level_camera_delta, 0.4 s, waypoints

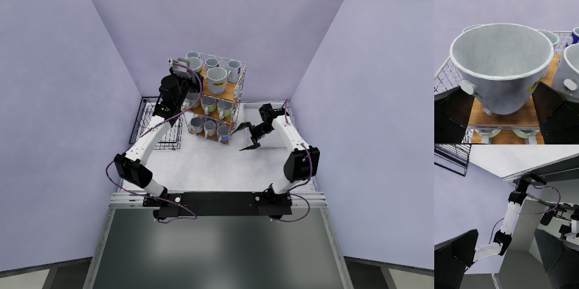R 104 704 425, -76 64 -11, 42 35 -84, 91. L -111 481 642, 32 -13 94, 94 0 -33, 77. Camera 956, -1 87 50, 100 1 0

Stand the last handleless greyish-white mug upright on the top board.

R500500500500500500501 L499523498498500502459
